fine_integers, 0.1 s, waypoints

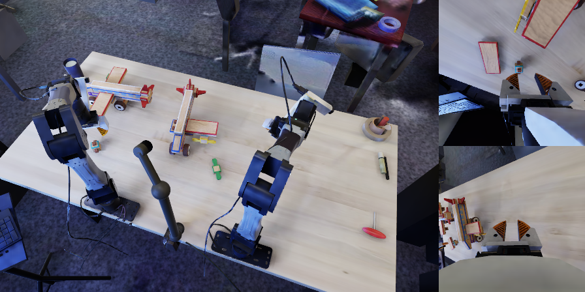R 422 -239 135, 51 36 -78, -1 -90 -43, 35. L 210 427 94, 1 2 -100, 51 -86 -1, 57. Camera -246 -248 1037, 51 17 -85, 32 -95 0
42176,-23882,13518,-26169,1729,-7107,3497,21020,42720,9365,-30171,-8259,-149,5654

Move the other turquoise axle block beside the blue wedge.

42079,-23844,13502,-26194,1730,-7153,3534,20385,43349,7765,-29907,-9214,-77,5796
